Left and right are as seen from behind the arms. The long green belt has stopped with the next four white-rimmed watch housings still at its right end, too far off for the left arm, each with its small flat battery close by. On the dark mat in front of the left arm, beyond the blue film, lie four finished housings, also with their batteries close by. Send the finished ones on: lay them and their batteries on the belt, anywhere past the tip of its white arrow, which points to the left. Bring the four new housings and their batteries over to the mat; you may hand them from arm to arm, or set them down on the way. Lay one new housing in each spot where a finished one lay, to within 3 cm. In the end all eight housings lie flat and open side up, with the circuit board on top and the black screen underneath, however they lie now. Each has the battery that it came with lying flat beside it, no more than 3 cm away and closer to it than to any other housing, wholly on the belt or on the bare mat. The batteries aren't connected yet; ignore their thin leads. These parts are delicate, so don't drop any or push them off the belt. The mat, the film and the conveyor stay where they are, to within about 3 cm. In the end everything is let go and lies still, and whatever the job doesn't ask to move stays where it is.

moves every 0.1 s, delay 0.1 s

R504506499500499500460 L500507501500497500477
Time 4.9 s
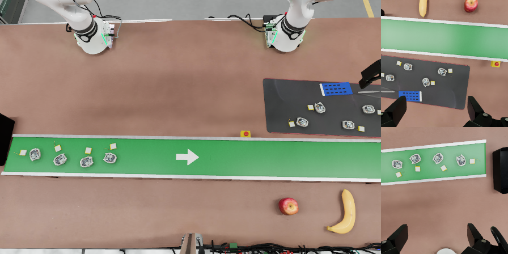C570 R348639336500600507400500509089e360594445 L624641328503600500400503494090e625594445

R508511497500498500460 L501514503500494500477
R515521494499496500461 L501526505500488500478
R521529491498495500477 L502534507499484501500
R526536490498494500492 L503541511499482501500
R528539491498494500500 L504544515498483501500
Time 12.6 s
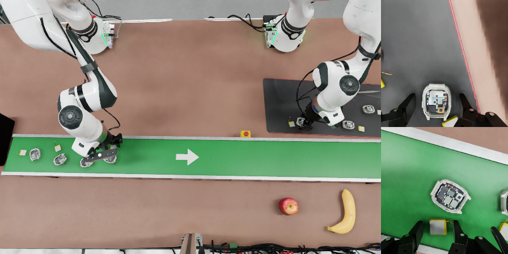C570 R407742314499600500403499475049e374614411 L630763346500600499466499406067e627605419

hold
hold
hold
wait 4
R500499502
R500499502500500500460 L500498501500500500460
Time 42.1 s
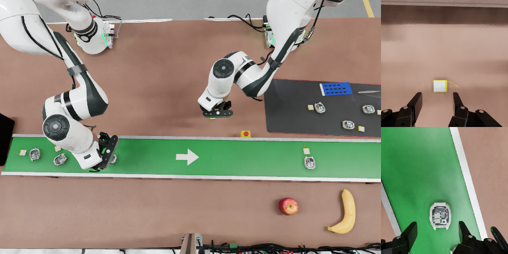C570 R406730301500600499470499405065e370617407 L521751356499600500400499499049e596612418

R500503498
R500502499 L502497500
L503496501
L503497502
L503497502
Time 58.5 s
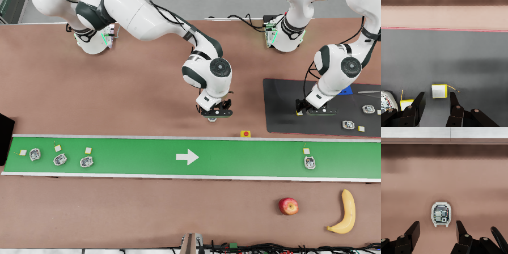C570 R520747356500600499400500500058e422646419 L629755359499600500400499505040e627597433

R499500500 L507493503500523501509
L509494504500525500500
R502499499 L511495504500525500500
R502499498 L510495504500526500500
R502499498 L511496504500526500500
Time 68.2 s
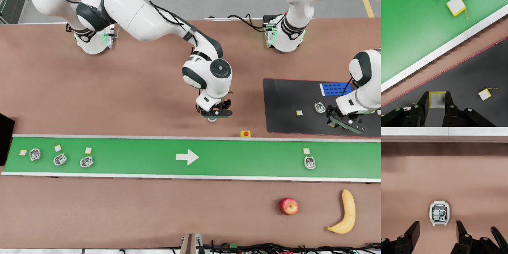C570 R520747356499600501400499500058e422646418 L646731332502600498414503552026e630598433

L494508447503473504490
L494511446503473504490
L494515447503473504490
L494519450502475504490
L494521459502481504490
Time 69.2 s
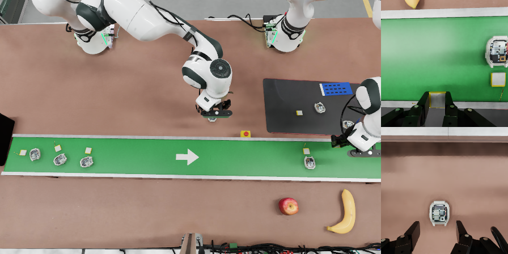C570 R520747356499600501400499500058e422646418 L647734310502600499400502502026e631607415

L493523487502497503490
L493523488501498503490
L493523488501499503490
L493523487501499503490
L493523488501499503490
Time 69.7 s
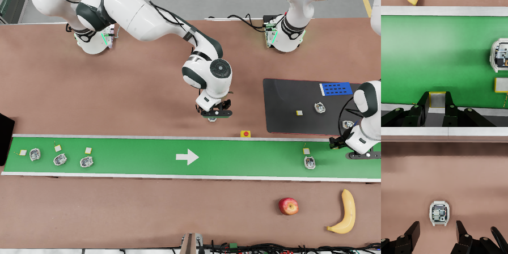C570 R520747356499600501400499500058e422646418 L647737309502600500400502500026e631609413

L493521488500499503490
L493519487500499503490
L493517488501499503490
L493515489501499503490
L493515489501499503490
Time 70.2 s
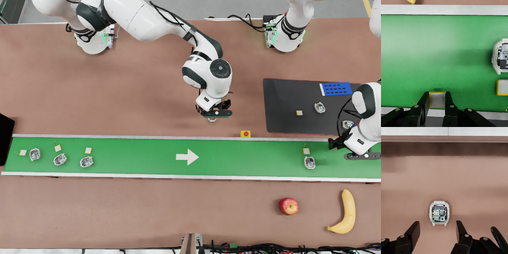C570 R520747356499600501400499500058e422646418 L647739309502600499400502500026e631610412

L493515489501499503490
L494514490
L496512493
L499508496
L500503499
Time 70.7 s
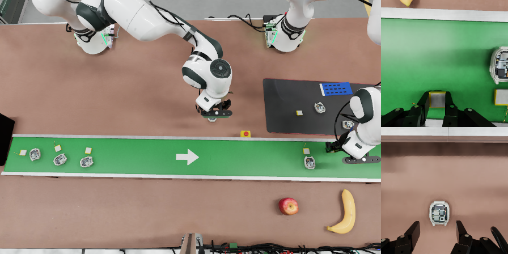C570 R520747356499600501400499500058e422646418 L645742306500600500400500498026e631612409

L501498501
L500497503
L500497504
L499497504
L499497503
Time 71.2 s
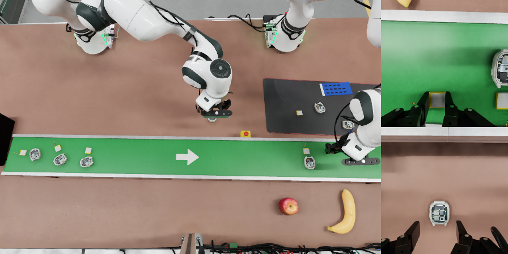C570 R520747356499600501400499500058e422646418 L645743306499600500400499499026e631613408

L500497503
L500497503
L500497502
L500497502
L500497502500500500514
L500498502500500500514
L500499502500500500514
L500500502500500500507
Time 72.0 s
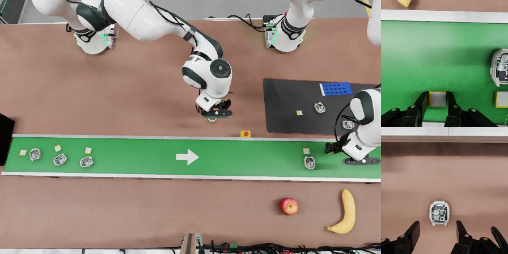C570 R520747356499600501400499500058e422646418 L645742306499600500400499499037e631613408

L500501502
L500501502
L500501502
L500501502
L500501502
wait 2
R501493500 L500492500
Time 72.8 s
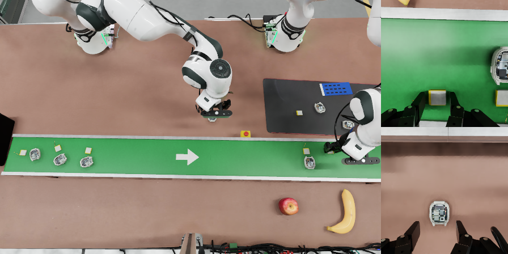C570 R520747356499600501400499500058e422646418 L645743306499600501400499499040e631613409

R501486500 L500485499
R496475499 L495475502
R491466498 L490469505
R476467495501501501490 L477473510500500500526
R461473493501501502490 L464479515500500500526
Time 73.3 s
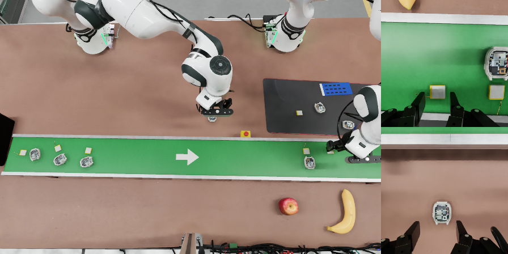C570 R520741354501600499400501500058e421643419 L644736307499600500400499500041e630610411

R457481493502501502491 L461488516500499500525
R452488493 L458495517501498500511
R452492493 L458499517
R452495493 L459501516
R451496493502499500500 L459502516
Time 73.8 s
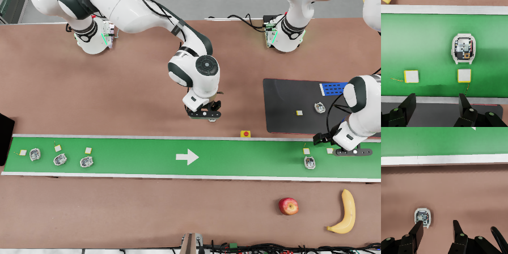C570 R506735349498600499400498503049e414632418 L630732313498600501400498501067e626606417

R450495493 L458501515
R452494494 L459501514498498498500
R453494494502499498500 L459500514498498498500
R454494495502499498500 L459500514498498498500
R455495495502500498500 L461500513498499498500
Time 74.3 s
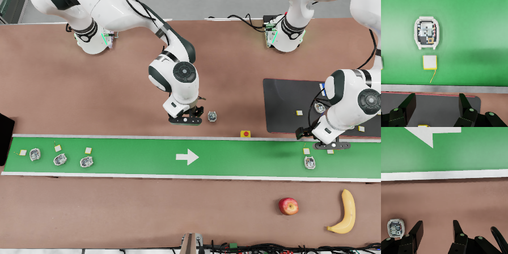C570 R488734343497600498400497504049e405623418 L614733319497600502400497500067e623603421

R455495495502500498500 L461500513498499498500
R455495494502499498500 L461500512498499498500
R456495494502499497500 L462500512498499497500
R456495493502499497500 L461499512497499497500
R456495493502499497500 L461499512497499497500
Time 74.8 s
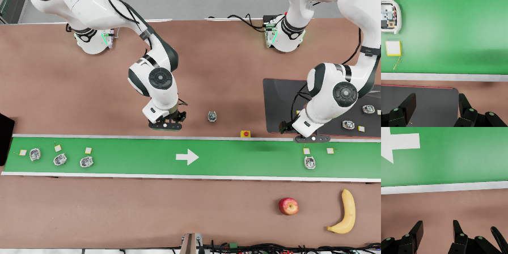C570 R470734338497600498400497506049e397617419 L598733326497600503400497500067e619602424

R458495493502499498500 L462499512497499497500
R458495493502499498500 L462499512497499497500
R459495492502500497500 L462500511497499497500
R460495492502500497500 L462500511497499497500
R459495491501499497500 L461500511498499497500
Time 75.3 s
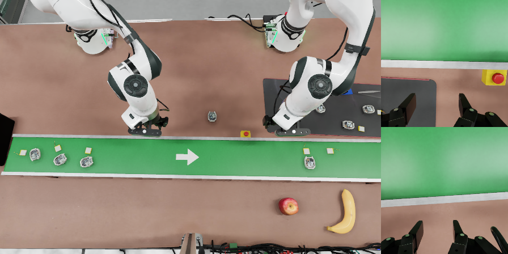C570 R452733333496600499400496508049e390613419 L583734332497600502400497500067e616601427

R459495491501499497500 L460500510498499497500
R460495491501499497500 L461499510497499497500
R460495491501499497500 L461500510497499497500
R460495490501499497500 L460501510497499498500
R461495490501499497500 L461501509497499498500
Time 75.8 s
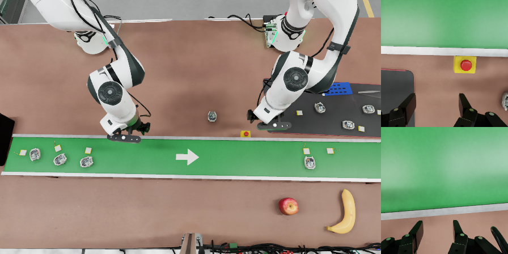C570 R434733327496600499400496509049e384610420 L567734339497600503400497500067e612601428

R461495490501499497500 L460503509497499498500
R461495489501500497500 L459506508497499498500
R462495489501500497500 L459508507497499498500
R462495489501499497500 L458513506497499498500
R462495488500499497500 L457517505498499498500
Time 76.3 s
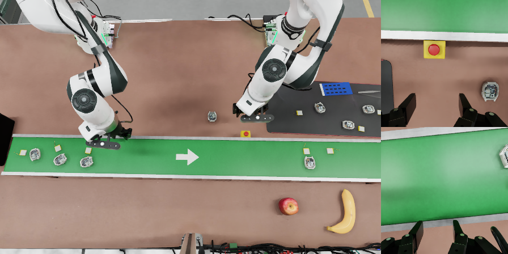C570 R417732322496600500401496511049e379609419 L553733346497600502400497500067e609601429

R463495489500499497500 L456521504
R462495488500499497500 L455524502
R462495488501499497500 L454526499
R463495488501499496500 L454527498
R465495488501499496500 L455528497
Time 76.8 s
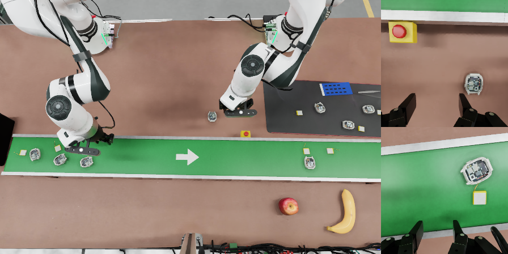C570 R399732317496600500401496512049e375608418 L540739353498600502400498500067e604603428

R469495488500499497500 L457528496
R476495489500499497500 L461526495
R483495490500499497500 L466523494
R492495492500498497500 L473518491
R495495492500498497500 L476515491
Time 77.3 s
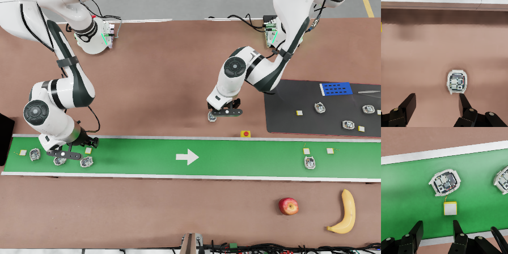C570 R386732314496600500401496514049e371608418 L529746357499600503400499500067e598607424

R496495492500498497500 L478513490497499499500
R496495491500498497500 L479513491497499500500
R496496491501498497500 L479513491
R496496491501498497500 L479514491
R497497492501499497500 L480514491
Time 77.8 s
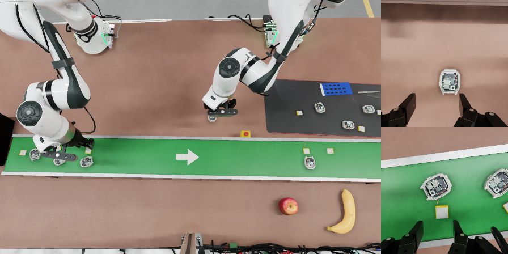C570 R382731312496600499401496514049e370608417 L526748358498600502400499500067e596609422

R497498492501499497500 L479514491
R499498493501498497500 L481512491
R502498494501498497500 L484510490
R504498494501498497500 L486509489
R506499494501498497500 L487508489
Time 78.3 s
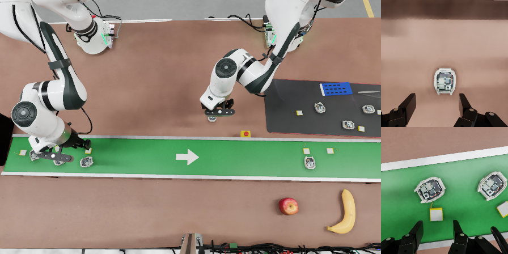C570 R379731312496600499401496514049e369608417 L524750359498600502400498500067e594610421

R506498494501498497500 L487508489
R506499494501498497500 L488508489
R505499495501498497500 L488508491
R503501497 L491506494
R501502499 L495504497
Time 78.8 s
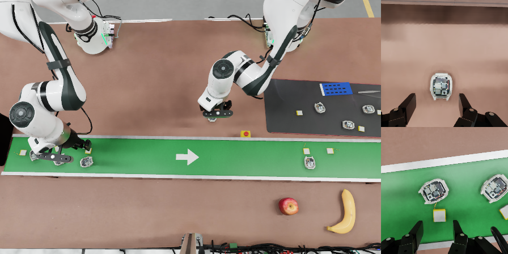C570 R380730310499600499401499513049e369608417 L521751356499600500400499499067e593612420

R501502500 L498500499
L501498500
L502496501
L502497501
L503497502
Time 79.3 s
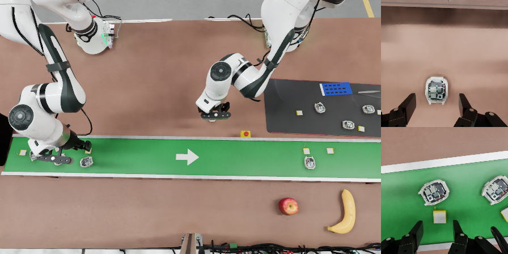C570 R380731310499600500401499512049e369609416 L520752355499600500400499499067e592613419

L503497502
L503497502
L503497502
L503497502
L503497502
L503497502
L503498502
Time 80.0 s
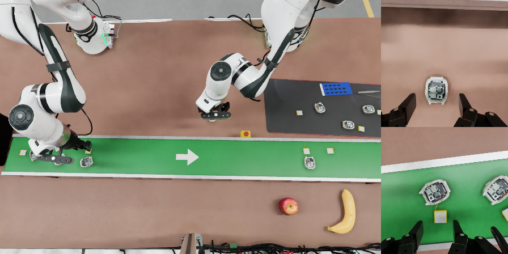C570 R381731310499600500401499512049e369609416 L520752355498600500400498499067e592613419

L503499503
L503500503
L503500502
hold
hold
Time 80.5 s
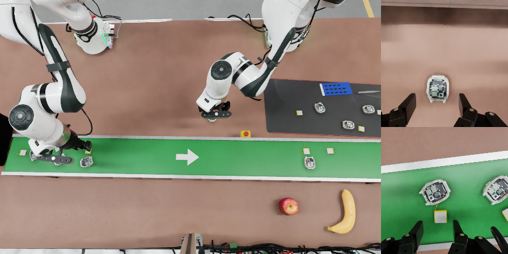C570 R381731310499600500401499512049e369609416 L520752356499600500400499499067e593613419

hold
R499506501 L501507500500501499500
R498514501 L501514501
R498520501500501501500 L501520501500502500500
R499524500 L499523500
R499524498 L497524497500502501500
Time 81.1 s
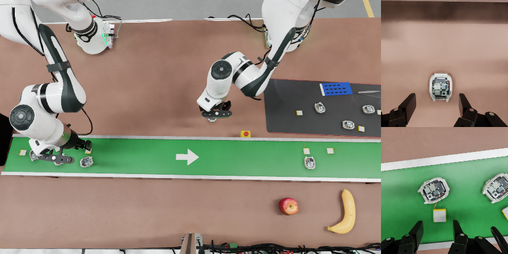C570 R380732311499600501401499512049e369609416 L522753357500600500400500500067e593613419

R500523495 L495524495
R500521494 L495523493
R500519494 L494522492
R500517494 L494519492
R500516494 L494519491
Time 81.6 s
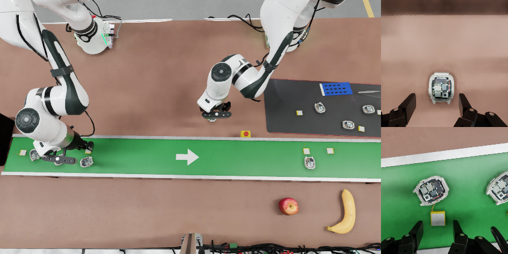C570 R380737312499600502401499512049e369611414 L522758359500600501400500501067e592614418

R500516495 L494518491
R501514495 L495516490
R501512495 L495514490
R501510495 L494512490
R501509495 L494511490
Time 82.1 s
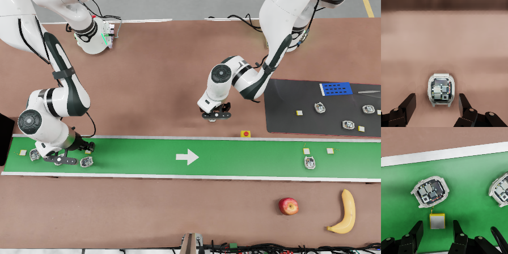C570 R380740312499600502401499512049e369612413 L522760359500600501400500501067e591615417

R500508495 L494511490
R500508496 L494511491
R500506497 L495508493
R500503498 L495505495
L496501498
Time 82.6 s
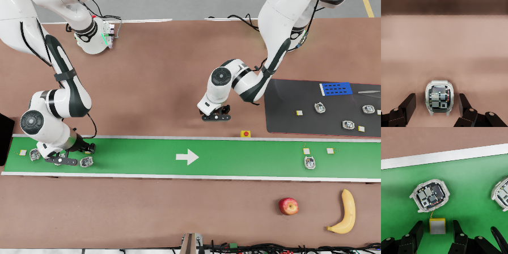C570 R380742311499600500401499513049e370613412 L521763357499600501400499501067e590617415

R500498499 L498498500
R500498499 L500497501
R500498500 L501497502
R500498500 L502498502
R500498500 L503498502
